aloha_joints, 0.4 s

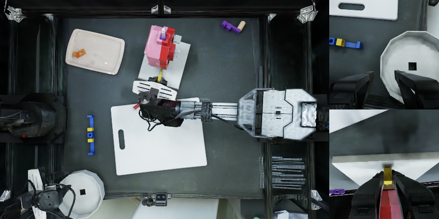R joints -5 39 -13 -34 72 -64, 153 6 33, 53 -12 -84, 26 97 2, 11. L joints -77 -12 48 29 56 -105, -216 333 83, 6 -40 -92, -99 -17 1, 36. Camera 15 -8 701, 3 -1 -100, 0 -100 1
[-1.340, -0.202, 0.829, 0.508, 0.971, -1.827, 0.58, -0.083, 0.678, -0.220, -0.601, 1.264, -1.115, 0.18]

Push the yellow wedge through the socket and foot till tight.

[-1.340, -0.202, 0.829, 0.508, 0.971, -1.827, 0.60, -0.109, 0.671, -0.208, -0.606, 1.249, -1.130, 0.00]
